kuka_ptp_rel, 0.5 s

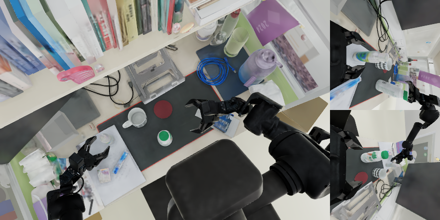R joints 32 -38 8 -134 0 25 48, 260 -108 177, 25 78 -58, 95 -30 1, 94. L joints 10 44 -19 -73 23 -21 -51, 356 261 74, 40 -82 -41, -90 -44 0, 68. Camera 168 48 1154, 17 -9 -98, -48 -88 0

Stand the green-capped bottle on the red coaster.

R: PTP_REL {A1 3.75, A2 3.05, A3 3.58, A4 4.17, A5 2.31, A6 -7.97, A7 -4.56}
R: GRIP(95.2)
L: PTP_REL {A1 14.06, A2 8.76, A3 6.95, A4 -17.02, A5 4.57, A6 8.79, A7 11.57}
L: GRIP(69.6)
